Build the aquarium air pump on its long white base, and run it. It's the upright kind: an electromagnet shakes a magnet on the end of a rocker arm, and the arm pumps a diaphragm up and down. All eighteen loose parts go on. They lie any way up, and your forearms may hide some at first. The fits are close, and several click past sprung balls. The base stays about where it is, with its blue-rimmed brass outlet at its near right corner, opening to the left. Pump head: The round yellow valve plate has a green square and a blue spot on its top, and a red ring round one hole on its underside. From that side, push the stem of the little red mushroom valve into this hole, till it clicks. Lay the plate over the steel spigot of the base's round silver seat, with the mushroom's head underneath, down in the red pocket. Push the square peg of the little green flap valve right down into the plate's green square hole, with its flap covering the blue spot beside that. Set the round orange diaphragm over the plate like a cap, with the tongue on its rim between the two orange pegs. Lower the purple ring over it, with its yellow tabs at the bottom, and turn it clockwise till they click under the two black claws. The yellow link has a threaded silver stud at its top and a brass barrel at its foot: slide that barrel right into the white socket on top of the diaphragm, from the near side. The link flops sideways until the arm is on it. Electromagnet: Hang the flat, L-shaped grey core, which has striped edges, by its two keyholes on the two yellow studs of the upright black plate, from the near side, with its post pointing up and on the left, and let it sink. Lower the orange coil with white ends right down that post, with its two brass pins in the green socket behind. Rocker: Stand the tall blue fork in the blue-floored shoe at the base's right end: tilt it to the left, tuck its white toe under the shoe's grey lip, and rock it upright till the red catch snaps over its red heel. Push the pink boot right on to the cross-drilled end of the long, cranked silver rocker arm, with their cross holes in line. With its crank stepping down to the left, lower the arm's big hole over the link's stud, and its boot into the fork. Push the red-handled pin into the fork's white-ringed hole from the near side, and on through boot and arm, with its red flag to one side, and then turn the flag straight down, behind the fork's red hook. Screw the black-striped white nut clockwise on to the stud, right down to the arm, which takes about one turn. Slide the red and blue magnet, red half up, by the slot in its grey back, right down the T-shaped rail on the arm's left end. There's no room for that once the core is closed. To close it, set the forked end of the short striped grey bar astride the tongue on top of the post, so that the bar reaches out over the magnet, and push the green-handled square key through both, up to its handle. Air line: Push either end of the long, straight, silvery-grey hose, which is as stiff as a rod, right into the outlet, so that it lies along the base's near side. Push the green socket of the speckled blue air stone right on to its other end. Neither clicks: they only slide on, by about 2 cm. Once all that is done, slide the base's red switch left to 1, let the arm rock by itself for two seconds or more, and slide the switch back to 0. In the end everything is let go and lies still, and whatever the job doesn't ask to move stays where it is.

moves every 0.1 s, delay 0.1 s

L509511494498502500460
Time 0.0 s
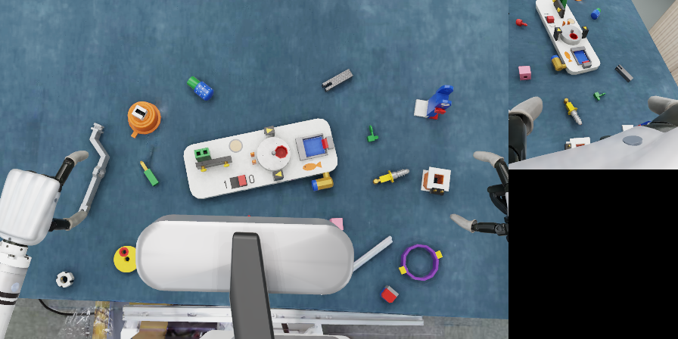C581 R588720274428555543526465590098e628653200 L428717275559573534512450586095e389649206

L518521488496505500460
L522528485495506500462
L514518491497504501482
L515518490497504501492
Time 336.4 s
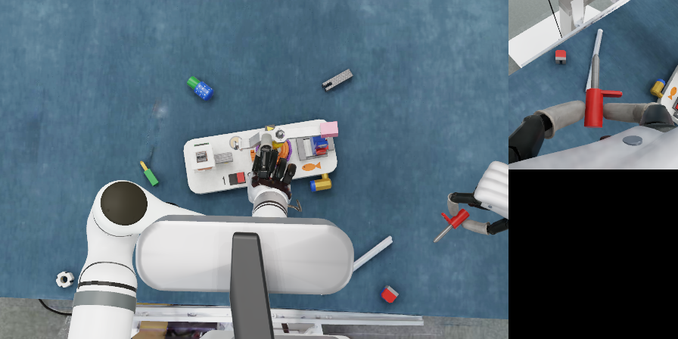C581 R586725262446576463429483568015e614649237 L505741302489500599497600500009e456670261

L493526488494499502495
L493526488494499502495
L493526488494499502495
L493526488494499502495
L493526488494499502495
L493526488494498502495
L493526488494498502495
L493526488494499501495
L493526488494499501495
L493526488494499501495
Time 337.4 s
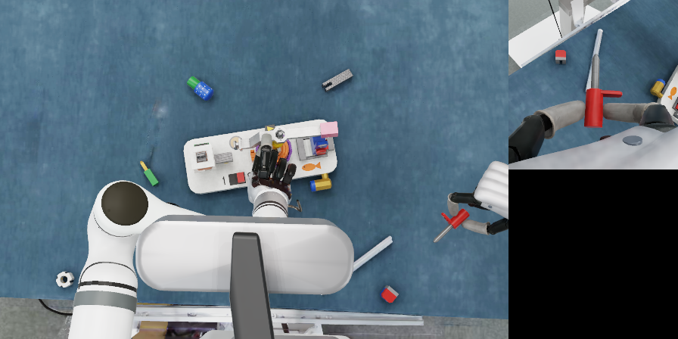C581 R586725262446576463429483568015e614649237 L505741302489499599497600500009e456670261

L493526488494499502495
L493526488494499502495
L493526488494499502495
L500500500500500500495
hold
L498506497
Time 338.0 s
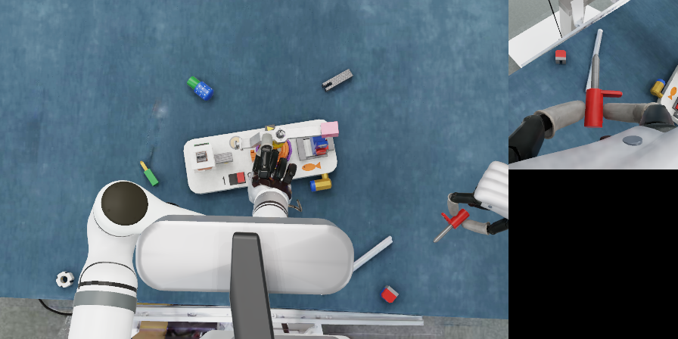C581 R586725262446576463429483568015e614649237 L506741302489500599497600500009e456670261

L497505498
L498505498
L494504493496499501495
L491502489494498502495
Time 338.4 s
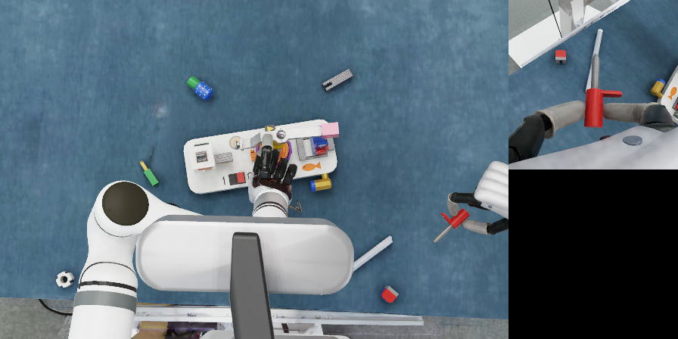C581 R586725262446576463429483568015e614649237 L506741301490500599497600500009e456670261

L491502491495498502495
L493498495497499501495
L493494496
L494488498
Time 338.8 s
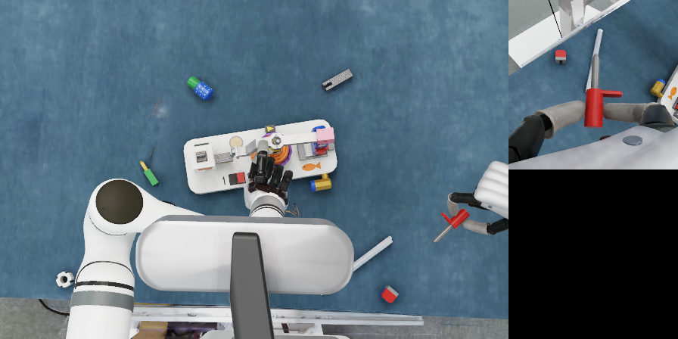C581 R586725262446576463429483568015e614649237 L503740299488505599496600494009e455668262

L496486500
L498491500
L499497500
hold
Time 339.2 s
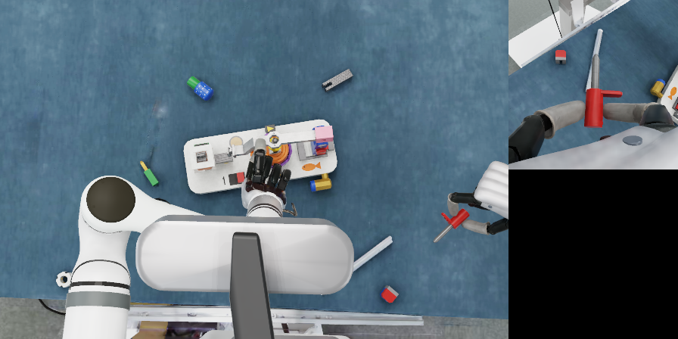C581 R586725262446576463429483568015e614649237 L502737299488505599496600495009e454666262

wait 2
L499500500502497504495
L499500500504496508495
L500501500504496510495
L498501500505496510495
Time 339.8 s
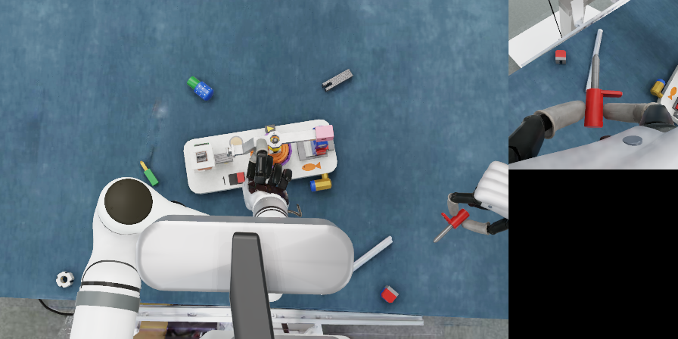C581 R586725262446576463429483568015e614649237 L503736299485501599489599498009e459667262

L498501500503497506495
hold
hold
hold
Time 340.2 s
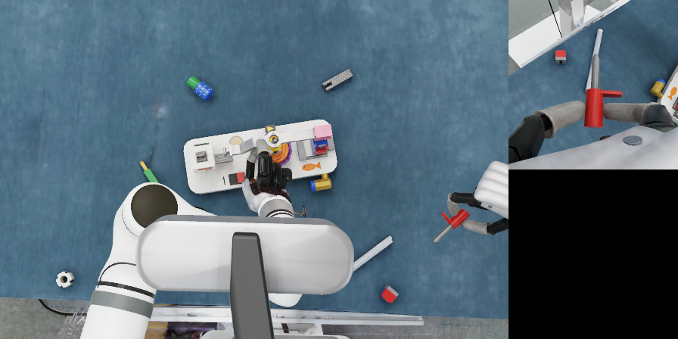C581 R586725262446576463429483568015e614649237 L502737299482496598483598501009e466668261

hold
L499502500
L500504500
L500505500
L501506500
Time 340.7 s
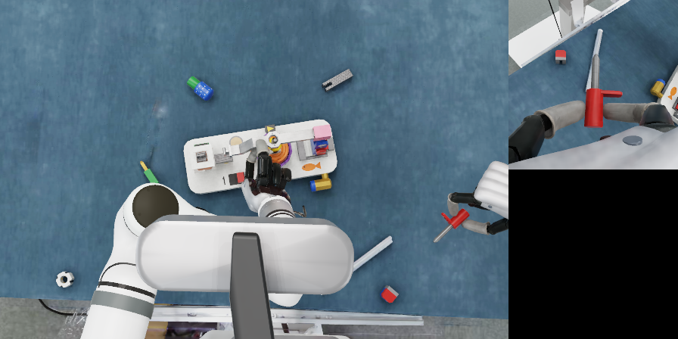C581 R586725262446576463429483568015e614649237 L502737299481496598482598501009e466668261

L500507500
L500507500
L500507500
L501507500
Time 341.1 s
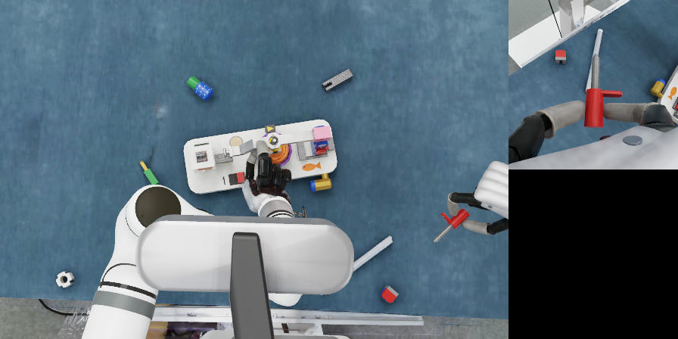C581 R586725262446576463429483568015e614649237 L502740299482496598482598501009e466670260

L501506501
L502504501
L501505500
L501507500
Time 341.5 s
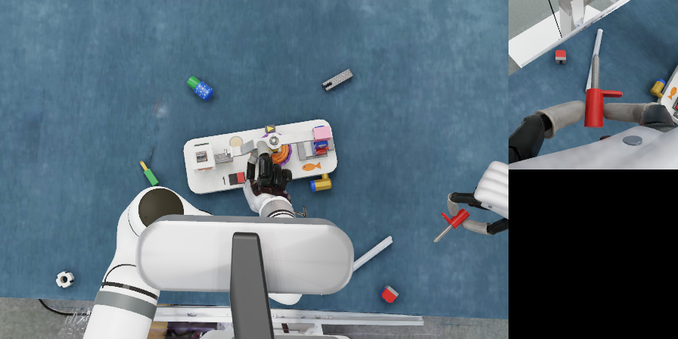C581 R586725262446576463429483568015e614649237 L503742299481496598482598501009e467671260

L501508500e503497500
L500508500e504497500
L500507500
L500509500
